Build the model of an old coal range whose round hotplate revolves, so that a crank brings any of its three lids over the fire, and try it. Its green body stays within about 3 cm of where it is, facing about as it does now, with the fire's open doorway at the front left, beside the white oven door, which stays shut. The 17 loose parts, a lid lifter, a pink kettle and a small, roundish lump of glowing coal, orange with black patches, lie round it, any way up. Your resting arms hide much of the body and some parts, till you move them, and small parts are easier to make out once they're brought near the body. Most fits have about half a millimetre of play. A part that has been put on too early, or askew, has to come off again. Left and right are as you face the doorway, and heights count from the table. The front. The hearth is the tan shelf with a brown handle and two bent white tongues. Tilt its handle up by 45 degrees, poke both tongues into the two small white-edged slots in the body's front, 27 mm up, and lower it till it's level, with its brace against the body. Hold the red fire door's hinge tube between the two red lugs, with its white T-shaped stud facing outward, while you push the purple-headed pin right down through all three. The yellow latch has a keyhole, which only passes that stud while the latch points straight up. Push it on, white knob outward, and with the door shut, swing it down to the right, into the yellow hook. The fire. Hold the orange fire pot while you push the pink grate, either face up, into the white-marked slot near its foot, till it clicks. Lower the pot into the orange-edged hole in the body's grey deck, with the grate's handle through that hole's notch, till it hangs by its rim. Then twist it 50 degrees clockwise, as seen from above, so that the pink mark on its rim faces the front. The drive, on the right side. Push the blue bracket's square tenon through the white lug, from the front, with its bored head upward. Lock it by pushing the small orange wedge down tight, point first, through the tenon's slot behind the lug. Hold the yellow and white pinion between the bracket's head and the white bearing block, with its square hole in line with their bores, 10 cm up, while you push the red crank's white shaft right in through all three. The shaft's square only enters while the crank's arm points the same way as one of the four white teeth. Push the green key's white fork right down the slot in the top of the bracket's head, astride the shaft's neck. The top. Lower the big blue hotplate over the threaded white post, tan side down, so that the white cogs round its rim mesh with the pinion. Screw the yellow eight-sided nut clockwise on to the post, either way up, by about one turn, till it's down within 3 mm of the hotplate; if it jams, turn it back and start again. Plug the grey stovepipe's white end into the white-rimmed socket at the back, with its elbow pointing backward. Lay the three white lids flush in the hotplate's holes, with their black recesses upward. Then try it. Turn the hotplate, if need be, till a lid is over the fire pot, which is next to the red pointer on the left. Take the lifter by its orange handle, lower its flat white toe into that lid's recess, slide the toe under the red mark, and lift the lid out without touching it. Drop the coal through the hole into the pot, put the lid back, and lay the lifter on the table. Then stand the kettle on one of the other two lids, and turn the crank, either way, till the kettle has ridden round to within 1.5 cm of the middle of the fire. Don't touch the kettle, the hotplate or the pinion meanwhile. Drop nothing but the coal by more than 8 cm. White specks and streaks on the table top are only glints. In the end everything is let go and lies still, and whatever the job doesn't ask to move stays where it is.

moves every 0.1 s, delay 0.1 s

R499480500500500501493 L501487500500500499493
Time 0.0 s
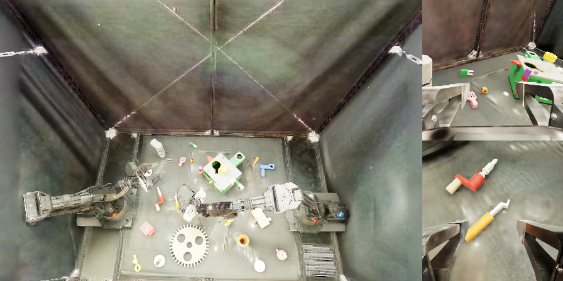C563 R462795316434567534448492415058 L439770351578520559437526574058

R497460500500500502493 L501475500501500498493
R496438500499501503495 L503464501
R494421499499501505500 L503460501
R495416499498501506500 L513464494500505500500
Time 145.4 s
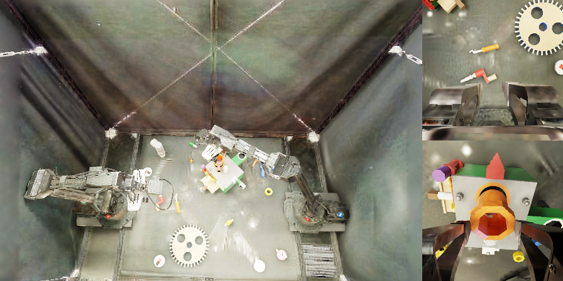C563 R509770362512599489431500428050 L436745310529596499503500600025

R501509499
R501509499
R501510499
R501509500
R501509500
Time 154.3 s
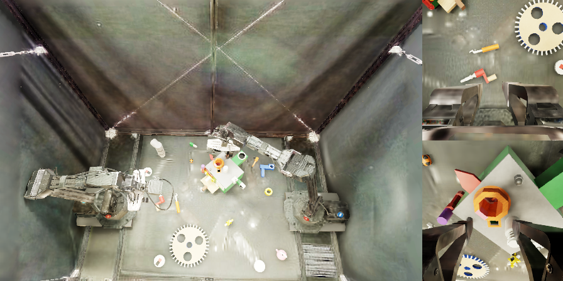C563 R511773362486597478401488508047 L436745310529596499503500600025

R516496493500508522500
R516497492503509522500
R516499492504511522500
R517501492507513521500
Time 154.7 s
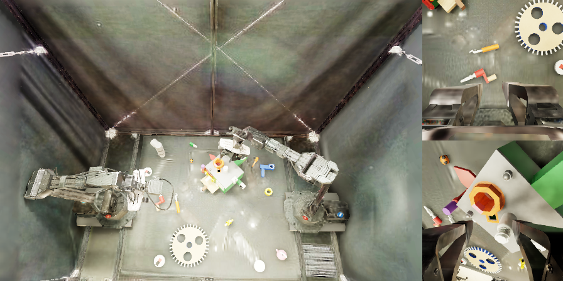C563 R516772361459589482409462517047 L436745310529596499503500600025

R519502493508514520500
R521503493512516518500
R523505493514517517500
R526507492519518514500
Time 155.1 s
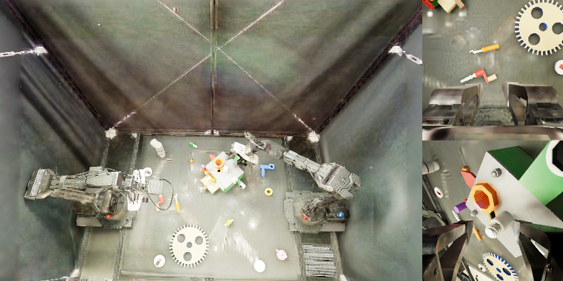C563 R522771359437577502426438526047 L436745310529596499503500600025

R529509490522520511500
R533512487525519505500
R527510487523515502500
R526512490518512497500
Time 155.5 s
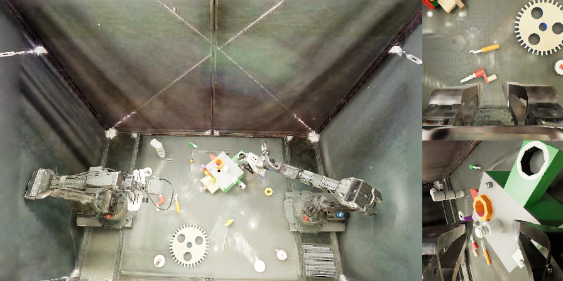C563 R532771357431562538442422522047 L436745310529596499503500600025

R530516491519513489500
R538521491521517483500
R539525487521518474500
R536525488520517468500
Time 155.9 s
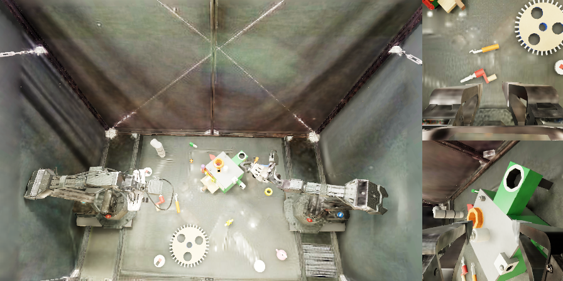C563 R540773354444554563437423511047 L436745310529596499503500600025

R538526489517514465500
R538523488516511466500
R547531486512502467500
R555540484509494468500
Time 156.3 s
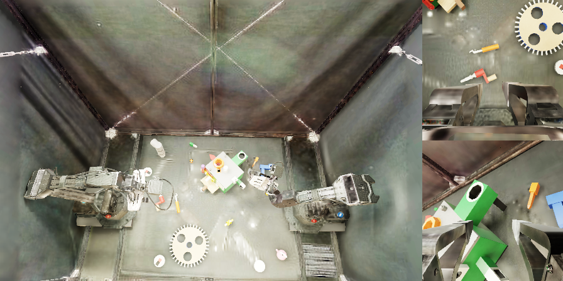C563 R552780350476555580415448510047 L436745310529596499503500600025

R553549487507490466500
R545551489507489463500
R530544493507491467500
R519535497506494473500
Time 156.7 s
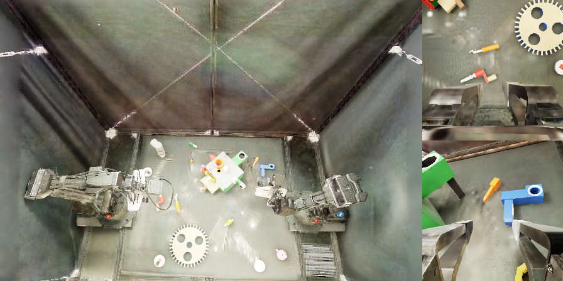C563 R566794345488555582402480499047 L436745310529596499503500600025

R513521500505496483500
R508509501503497491500
R505503501502498495500
R505502501502499496500
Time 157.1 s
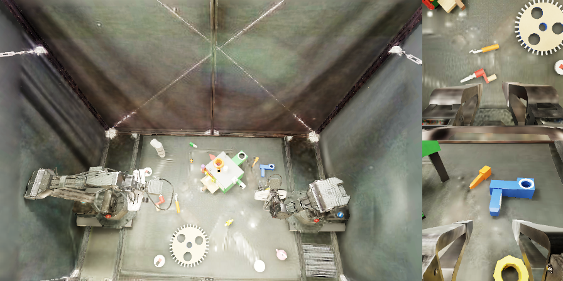C563 R569801344494554584400496496047 L436745310529596499503500600025

R505502501502499496500
R506502501502498495500
R505502501502499497500
R504501501
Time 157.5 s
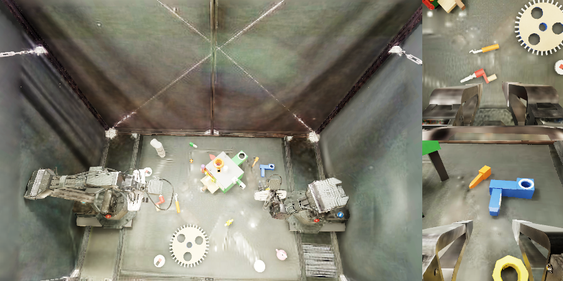C563 R569801344495554584400498495047 L436745310529596499503500600025

R504501501
R504501501
R502500500
hold
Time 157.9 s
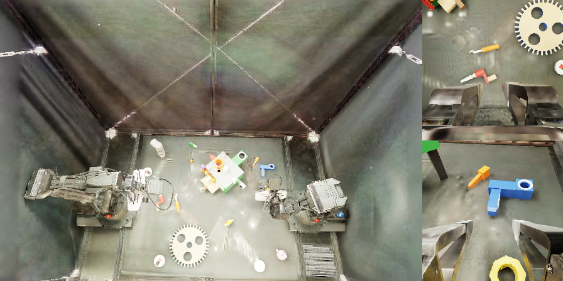C563 R569801344495553585400499494047 L436745310529596499503500600025

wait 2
R503505507500499499500
R505510513500498498500
R504514519
R502515522
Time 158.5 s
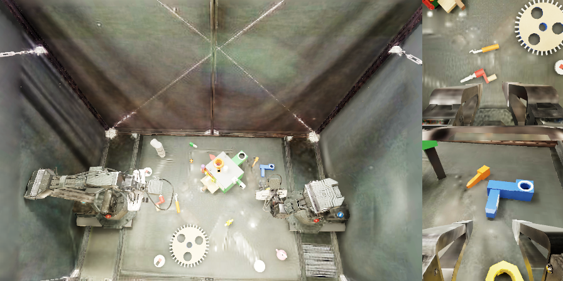C563 R570803347494552585400500492047 L436745310529596499503500600025

R497511518
R495507513499500501500
R495503507
R497502503
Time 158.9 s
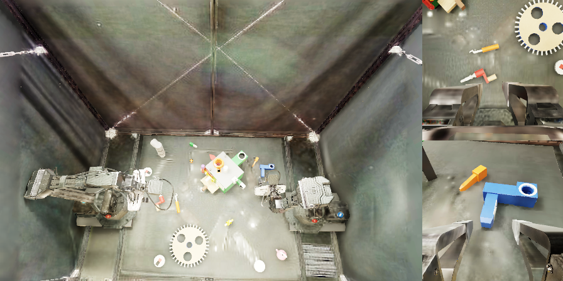C563 R570807352494553585400501492047 L436745310529596499503500600025

R497501501
R497500501
R497500501
R497500501
R497500501
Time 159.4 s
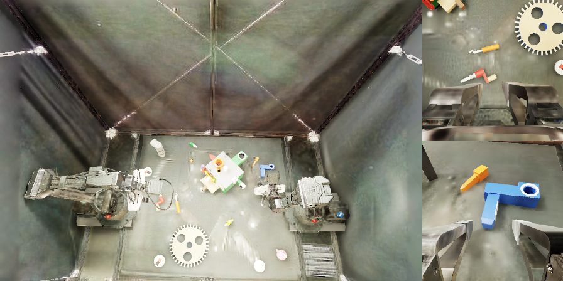C563 R570807353494553585400501492047 L436745310529596499503500600025

R498500501
hold
hold
R499500500500500500460
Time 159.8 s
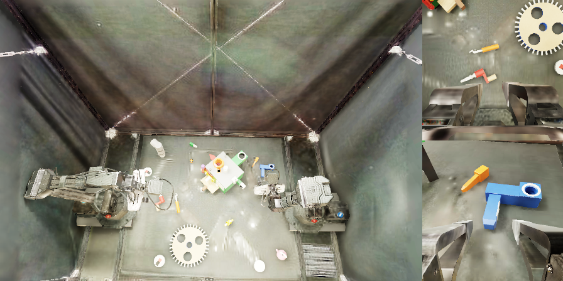C563 R570807353494553584400500493047 L436745310529596499503500600025

R500500500500500500460
R500500500500500500468
R500500500500500500486
R500500500500500500486
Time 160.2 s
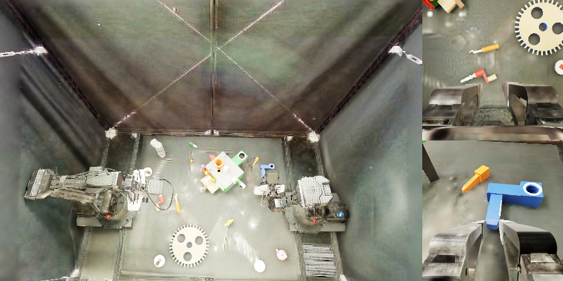C563 R569807353493553584400500493015 L436745310529596499503500600025

R500500500500500500486
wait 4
R500500500500500500532
R500500500500500500532
R500500500500500500524
R500500500500500500506
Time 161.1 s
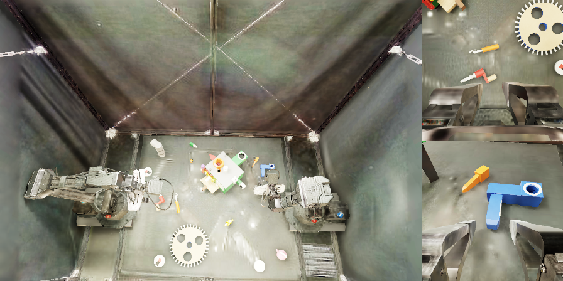C563 R569807353493553584400500493043 L436745310529596499503500600025

hold
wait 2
R502497496
R503494493
R500486481
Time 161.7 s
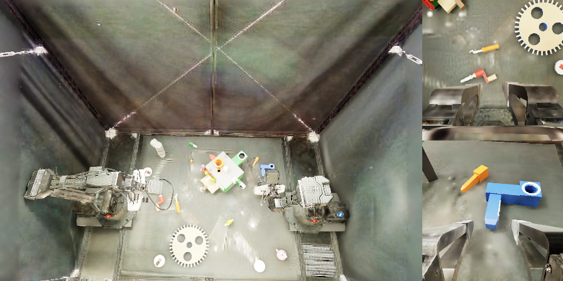C563 R570807353494553584400500493046 L436745310529596499503500600025

R499481471500499502500
R499483473
R501488481
R503492489500500500500
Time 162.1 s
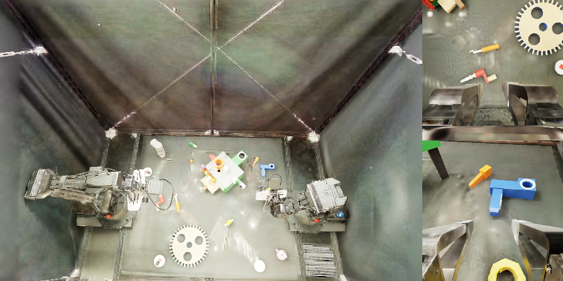C563 R570802345493553584400499492046 L436745310529596499503500600025

R503494491
R501494491
R501495491500499499500
R501495492
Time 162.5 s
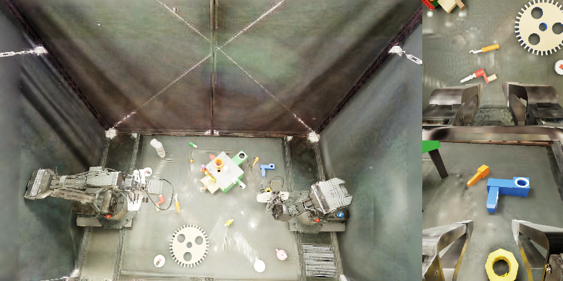C563 R571800342494553584400499493046 L436745310529596499503500600025

R499495493
R499496495
R498497497
R498498498
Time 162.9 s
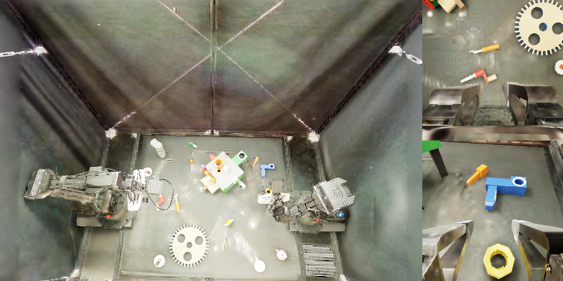C563 R572799340494554584400500493046 L436745310529596499503500600025

R498499499
R497499499
R498499499
R498499499
R498499499
R498499499
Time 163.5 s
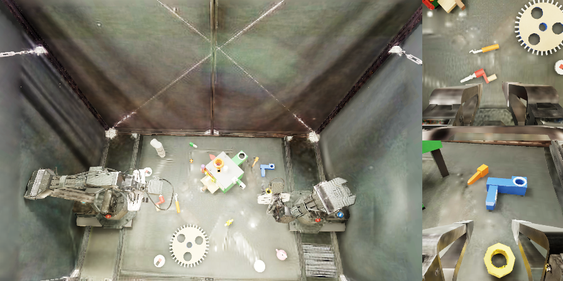C563 R571799340494554584400500493046 L436745310529596499503500600025

hold
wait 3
R488488501497504510500
R475475502494507520500
R466461502492508529500
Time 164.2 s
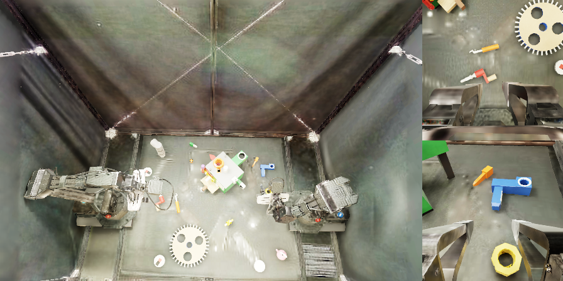C563 R568796339491555583400492494046 L436745310529596499503500600025

R461452501491506532500
R465455498490497532500
R471461497490488530500
R473465495491479529500
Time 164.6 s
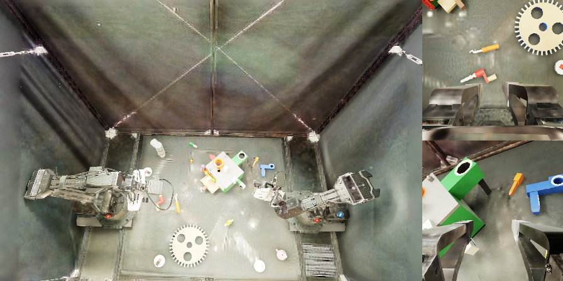C563 R555781339470557577410456498046 L436745310529596499503500600025

R475467494493474527500
R474463491497470523500
R472458488501467520500
R471451483506465512500
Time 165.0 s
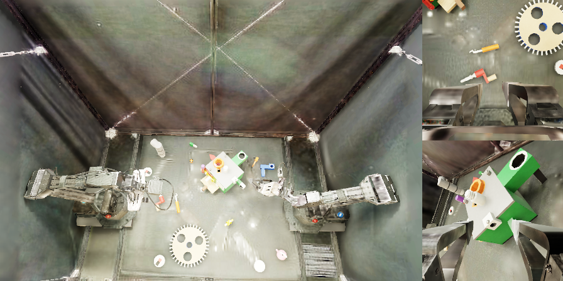C563 R545766336430545556435427478046 L436745310529596499503500600025

R472447479510463505500
R475449478511470505500
R484463482507479502500
R494480488506486494500
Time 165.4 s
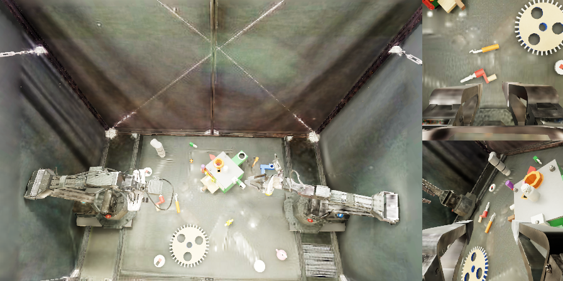C563 R537750330410533529456426449046 L436745310529596499503500600025

R496474484512479489500
R505472477519473482500
R513471473521471479500
R522482472520473475500
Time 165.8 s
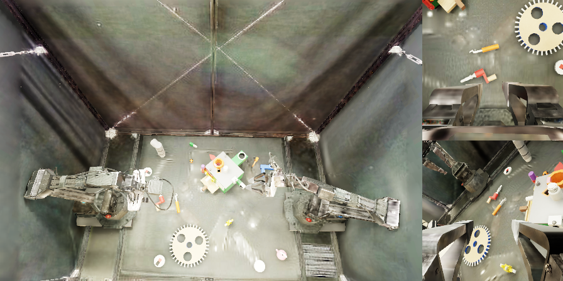C563 R537742321410542509464440428046 L436745310529596499503500600025

R529490474519475473500
R531501479517477469500
R530508481515479467500
R530512484515480465500
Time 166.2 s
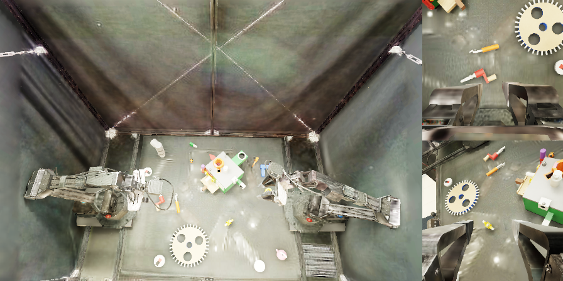C563 R547739312429570497475470408046 L436745310529596499503500600025

R530512485515480466500
R528509488514483471500
R528508489513485475500
R517505494508491484500
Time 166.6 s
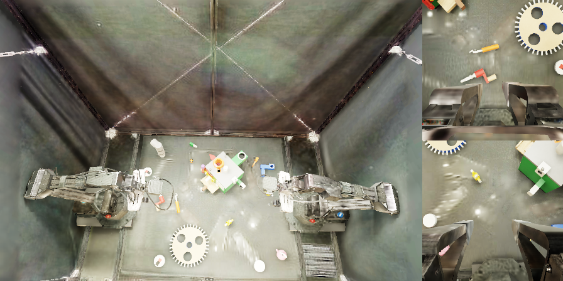C563 R559744307461592499492495400046 L436745310529596499503500600025

R506501498503497493500
hold
R498498501
R498499500
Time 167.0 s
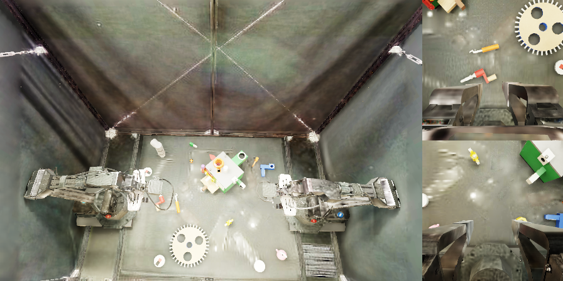C563 R562745306469595502498501400046 L436745310529596499503500600025

R498499500
hold
hold
hold
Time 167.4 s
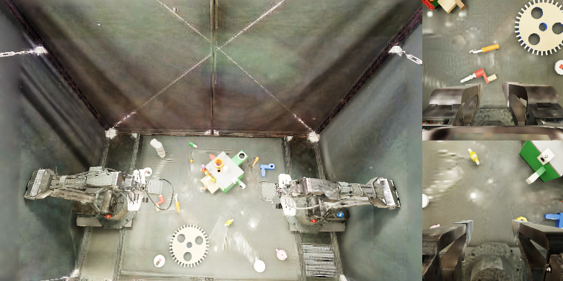C563 R562744306470595502497501400046 L436745310529596499503500600025

hold
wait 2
R496496501496504508500
R492491502493508517500
R488487506490513526500
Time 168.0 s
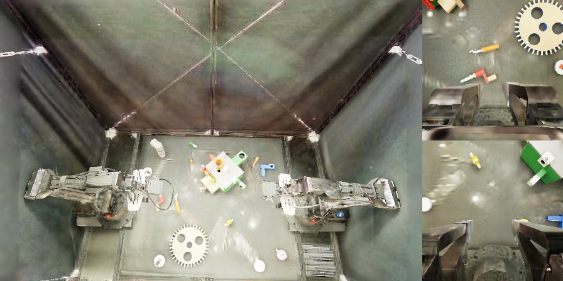C563 R560743306465594500494498400046 L436745310529596499503500600025

R485486506488514531500
R483485509487516533500
R483485511488517534500
R483486515488518533500
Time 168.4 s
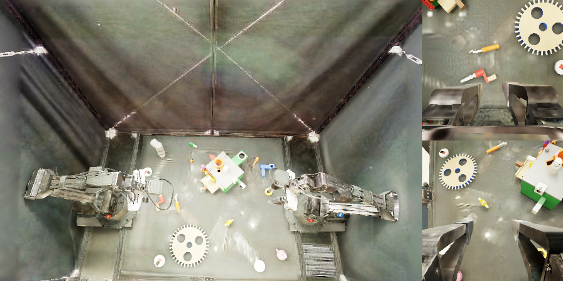C563 R555736309432573498480478405046 L436745310529596499503500600025

R483487518488518533500
R486491524487520531500
R488493529486522530500
R493502533484523528500
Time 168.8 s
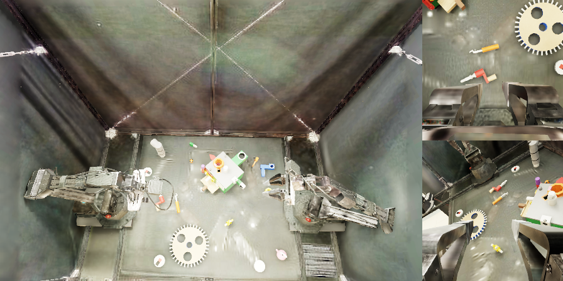C563 R549730316409539509472454416046 L436745310529596499503500600025

R497509536482524526500
R502524539480527521500
R505536539478527517500
R506540529480522513500
